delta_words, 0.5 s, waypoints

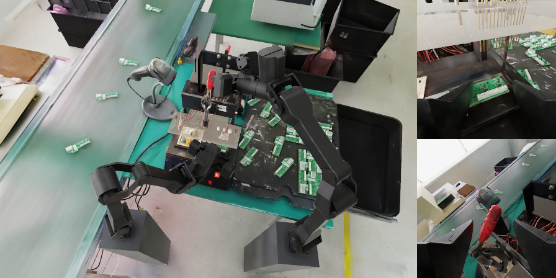R 47 550 521, -71 38 60, 71 42 57, 50. L 64 848 439, 55 35 76, 81 2 -59, 51. Camera 942, 2 87 50, 100 -2 0

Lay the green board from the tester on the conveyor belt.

R right 0 tipaway 0 open 1 L right 2 down 3 away 2 tipaway 0 close 1
